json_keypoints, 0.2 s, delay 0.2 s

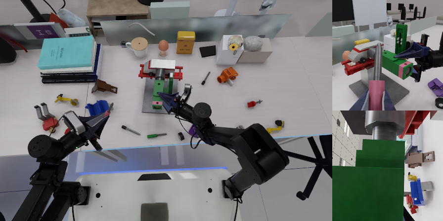R 357 -28 168, 58 82 0, 1 0 -100, 43. L 248 162 248, 65 -76 0, -76 -65 0, 15. Camera 32 -29 793, 39 -3 -92, -4 -100 1
{"right": {"points": [287.8, -125.5, 167.5, 357.1, -27.6, 199.1, 357.4, -27.8, 136.0]}, "left": {"points": [169.8, 253.5, 247.2, 234.7, 151.1, 247.7, 261.0, 173.6, 247.9]}}

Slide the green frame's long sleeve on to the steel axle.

{"right": {"points": [301.6, -126.7, 167.9, 370.0, -28.0, 177.6, 370.0, -28.1, 157.6]}, "left": {"points": [169.9, 253.4, 247.4, 240.4, 155.8, 247.8, 255.6, 168.8, 247.9]}}
